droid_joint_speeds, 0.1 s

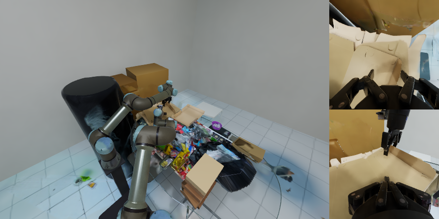R joints 129 -28 59 -172 -92 -178, 676 415 84, 62 48 -62, 60 -80 0, 0. L joints 93 -28 29 -88 -85 93, 839 506 88, -6 8 -99, 100 0 -6, 84. Camera -87 -413 933, 57 59 -57, 72 -70 0

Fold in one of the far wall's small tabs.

[0.00, 0.00, -0.01, 0.02, 0.00, 0.00, 1.00, 0.04, -0.04, 0.12, -0.14, 0.00, -0.13, 0.04]
